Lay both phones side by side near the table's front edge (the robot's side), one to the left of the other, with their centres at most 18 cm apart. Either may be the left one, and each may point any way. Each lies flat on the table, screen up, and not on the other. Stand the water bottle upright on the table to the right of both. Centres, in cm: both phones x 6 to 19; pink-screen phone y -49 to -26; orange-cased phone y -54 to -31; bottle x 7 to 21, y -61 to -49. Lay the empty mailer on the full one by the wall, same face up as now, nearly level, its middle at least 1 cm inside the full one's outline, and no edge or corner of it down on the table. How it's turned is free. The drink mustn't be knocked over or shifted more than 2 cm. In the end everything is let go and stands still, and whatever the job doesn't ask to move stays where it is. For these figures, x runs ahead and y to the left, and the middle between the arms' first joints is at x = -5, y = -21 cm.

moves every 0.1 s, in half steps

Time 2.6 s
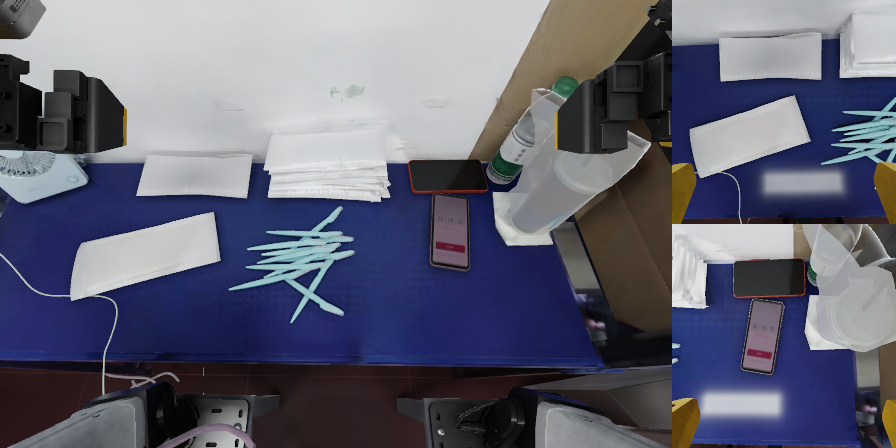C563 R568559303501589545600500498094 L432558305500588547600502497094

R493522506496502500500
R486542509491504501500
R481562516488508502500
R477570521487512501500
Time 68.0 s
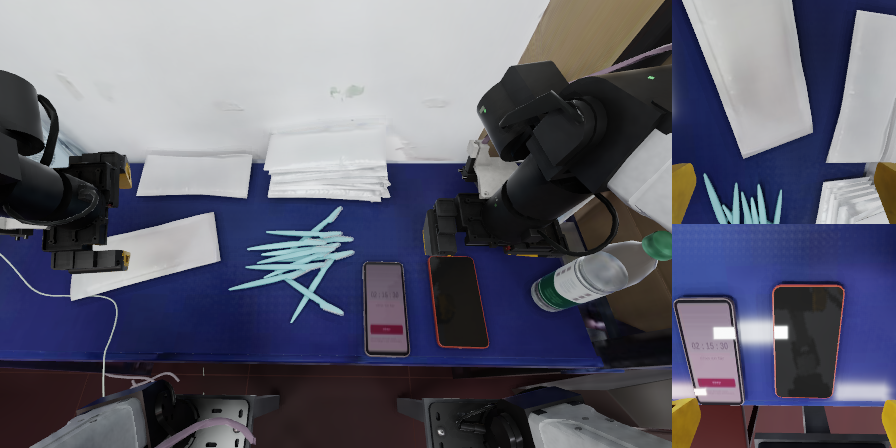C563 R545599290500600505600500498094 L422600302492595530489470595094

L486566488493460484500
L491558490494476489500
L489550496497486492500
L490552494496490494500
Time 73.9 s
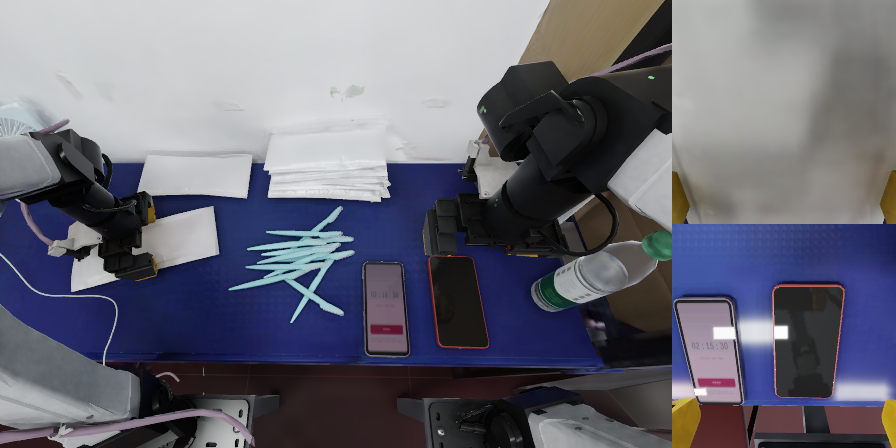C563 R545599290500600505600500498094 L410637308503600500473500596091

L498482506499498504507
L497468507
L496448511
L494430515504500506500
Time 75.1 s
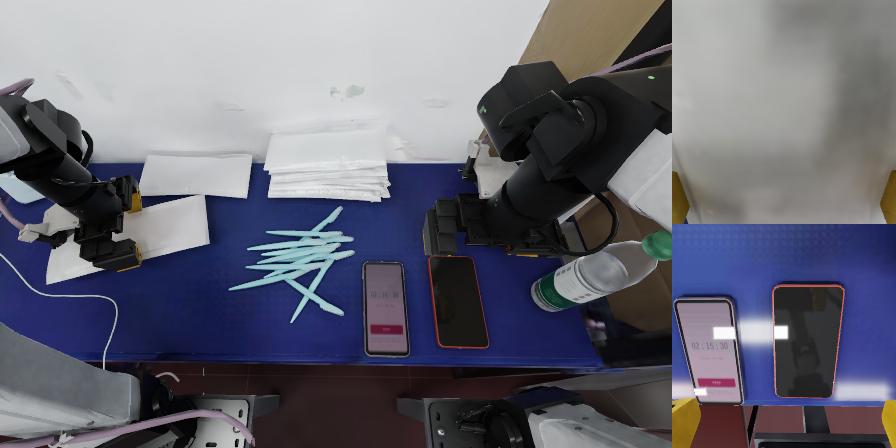C563 R545599290500600505600500498094 L411624308503600497472504596091

L496478511507500505500
L497482507505500504500
L499492502
hold
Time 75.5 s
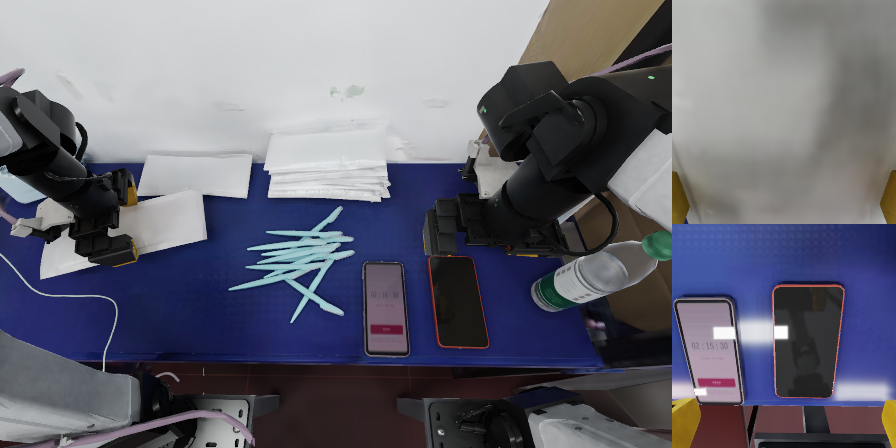C563 R545599290500600505600500498094 L410622309501600499472501596091

hold
hold
L507494516506506500500
L512486529513512501500
L520474551525522503500
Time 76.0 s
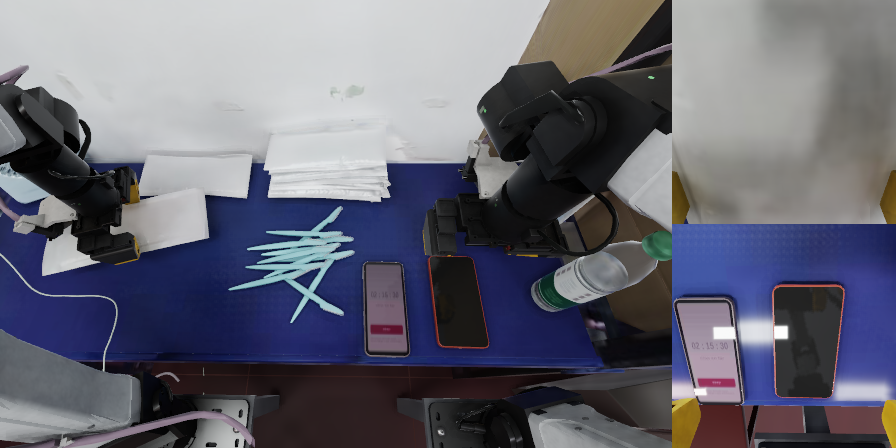C563 R545599290500600505600500498094 L411621310500600502475498597091

L526464569533530503500
L523470555526526500500
L527476556522526498500
L529480568524528499500
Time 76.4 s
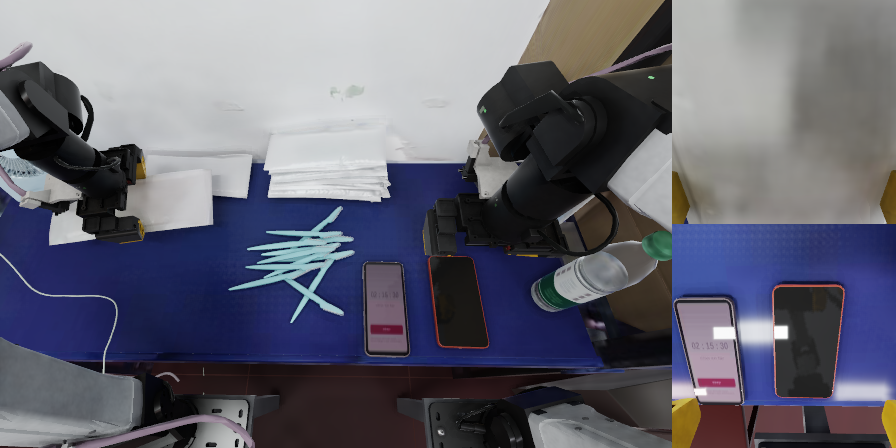C563 R545599290500600505600500498094 L414616320498599516487484598091

L529482568524528499500
L527496571518524499500
L527514573510518497500
L527528584508516497500
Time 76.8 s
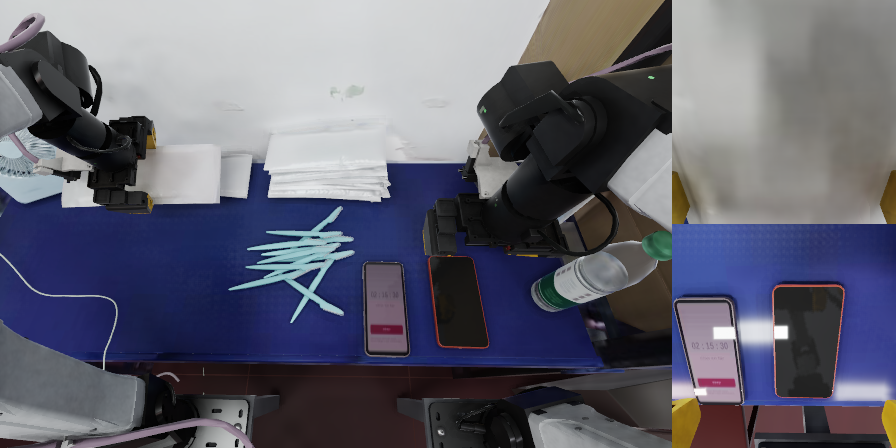C563 R545599290500600505600500498094 L417611331497596528496472596091

L523536561502512494500
L517544548498508495500
L513548542498504495500
L513550544498504495500
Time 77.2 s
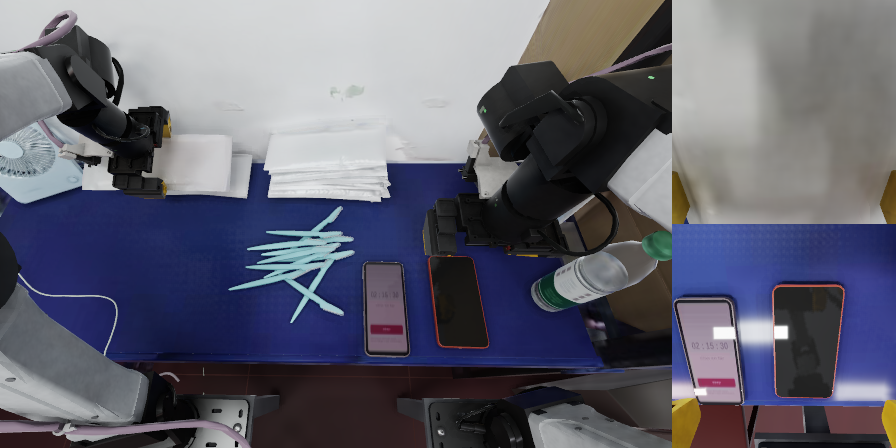C563 R545599290500600505600500498094 L420616341499595530501470595091

L513550531496502494500
L508546523496502494500
L507544516498500495500
L506544511
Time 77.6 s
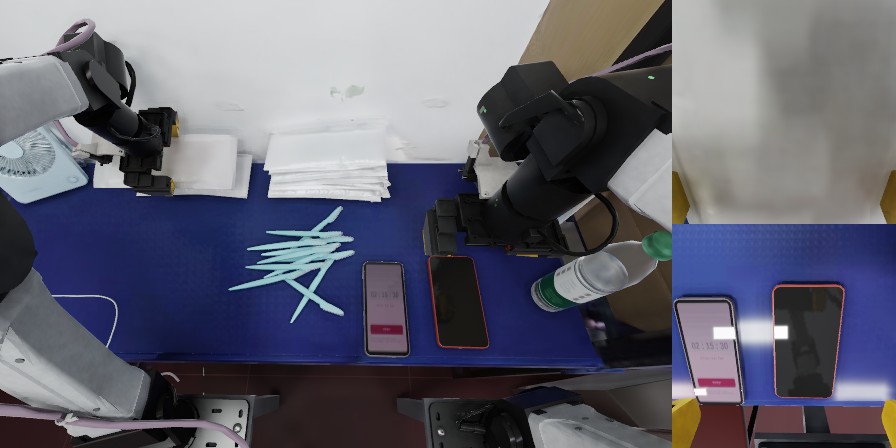C563 R545599290500600505600500498094 L420619345499595531501469595091

L508542507496502494500
L508546501493502495500
L508550501493502495500
L508550501493502495500
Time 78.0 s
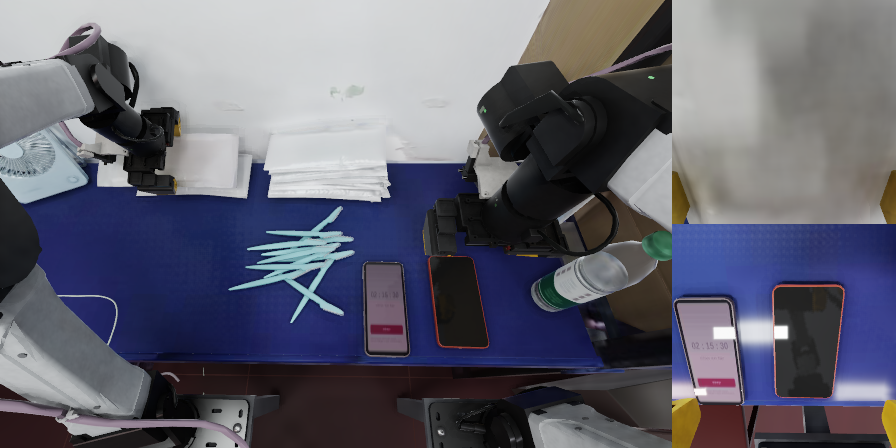C563 R545599290500600505600500498094 L420620346499595532501468595091

L508552497491502494500
L507550494491502494500
L507544492493502495500
L507540492493502495500
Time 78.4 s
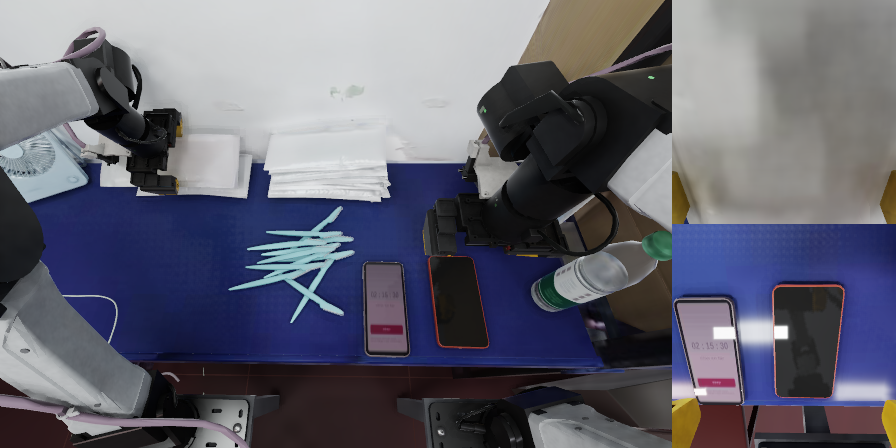C563 R545599290500600505600500498094 L420622347499595532501468595091

L509540488491502494500
L510540487491502494500
L509542488491502494500
L507538488491502494500
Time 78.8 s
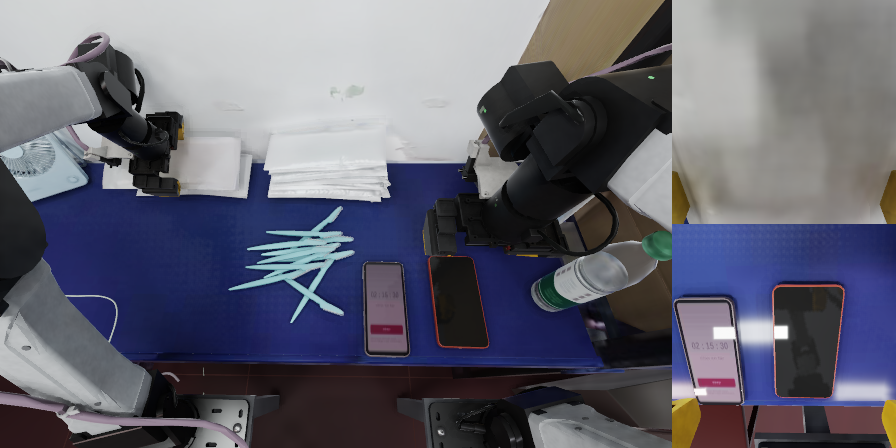C563 R545599290500600505600500498094 L420625346499595530501470595091

L506526490493500495500
L504510495
hold
hold
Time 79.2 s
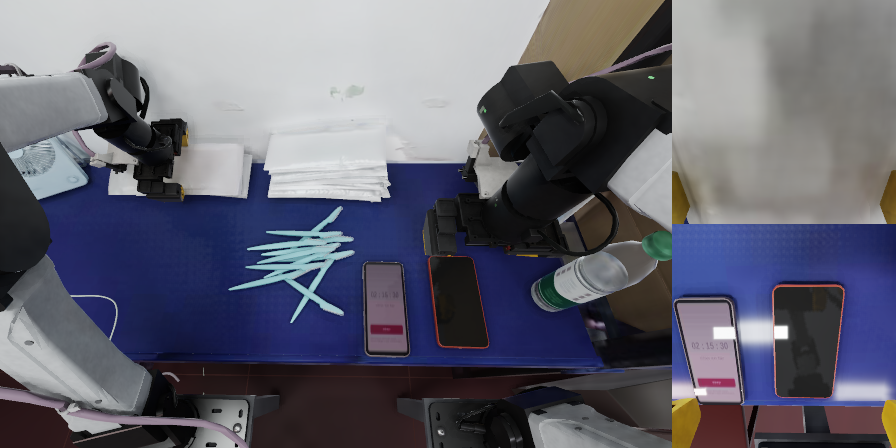C563 R545599290500600505600500498094 L421627346501596528501472596091

hold
L500500500500500500514
hold
hold
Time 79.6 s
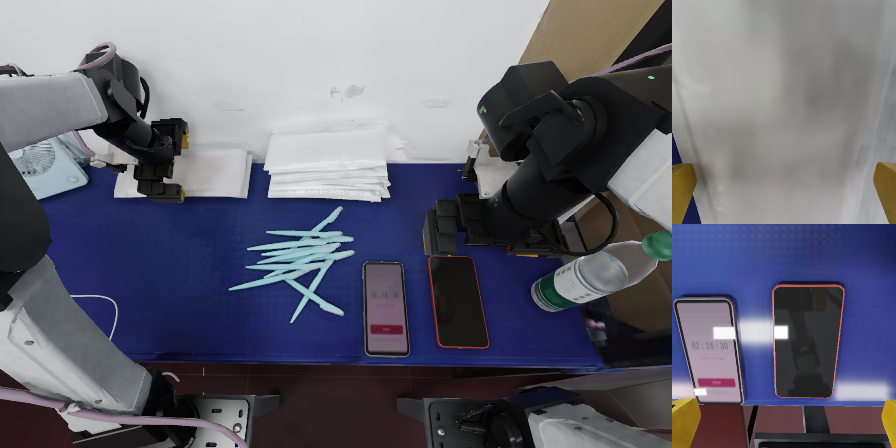C563 R545599290500600505600500498094 L421627345501596528500472596094

hold
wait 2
L499492502
L499482502
L499464504
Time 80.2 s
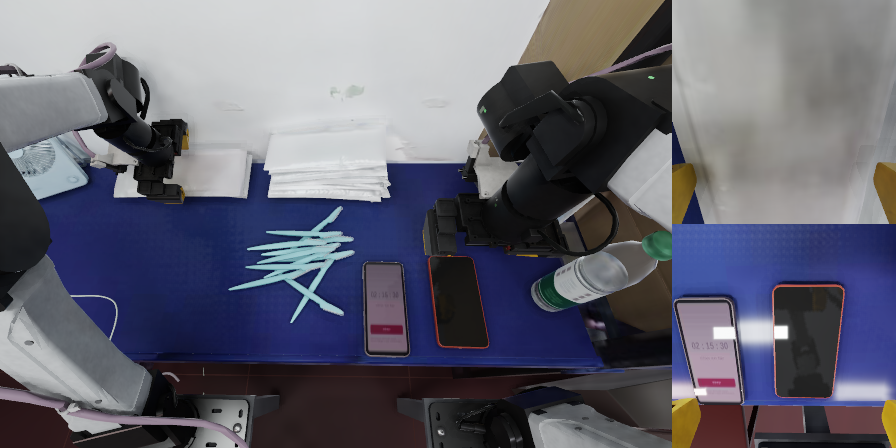C563 R545599290500600505600500498094 L421627344501596526500474596094

L498442510
L496410516507500503500
L494386515512500503500
L495364496512500503500
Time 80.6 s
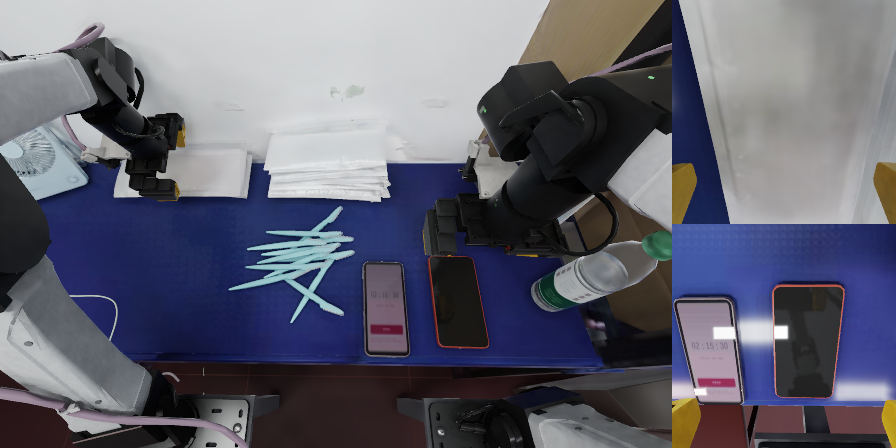C563 R545599290500600505600500498094 L422621342503598521500479598094

L493344486516500504500
L492334482519500506500
L492336477520502504500
L490380487517502505500
